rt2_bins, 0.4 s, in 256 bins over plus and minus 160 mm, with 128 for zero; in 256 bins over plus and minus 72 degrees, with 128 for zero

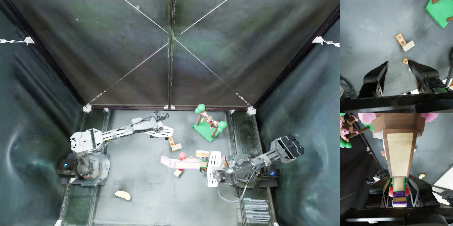R -26 -152 321, 39 33 -86, -92 11 -37, 31. L 151 42 182, 7 -16 -98, -18 -97 14, 51. Camera -223 8 1241, 45 -1 -89, 1 -100 2

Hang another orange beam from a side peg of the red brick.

0 128 128 129 128 128 128 255 135 89 60 136 116 170 41
